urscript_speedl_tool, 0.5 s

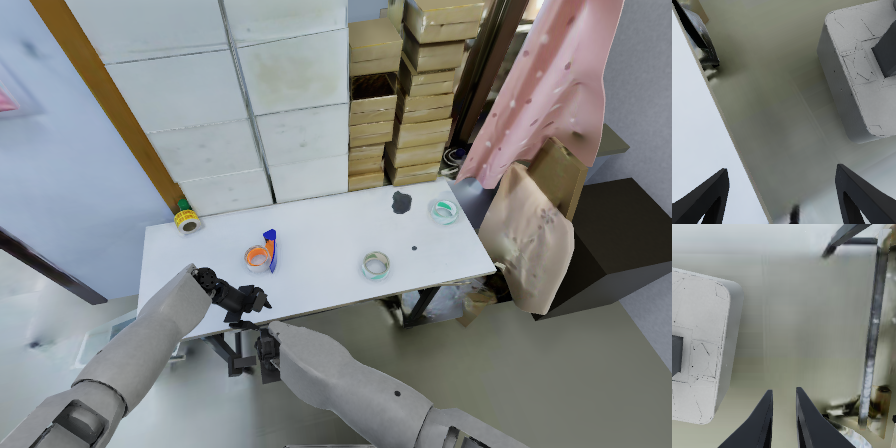R -152 908 182, -18 98 -3, -22 -1 98, 14. L -190 897 307, 63 76 -17, -26 0 -97, 64. Base. Camera 1031, 1 82 57, 100 -1 0

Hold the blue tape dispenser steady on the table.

speedl(in_tool([0.000, 0.000, 0.000, 0.00, 0.00, 0.00]), a=5) # right
rq_move(213) # right
speedl(in_tool([0.000, 0.000, 0.000, 0.00, 0.00, 0.00]), a=5) # left
rq_move(70) # left
set_base([0.040, 0.031, -0.042])
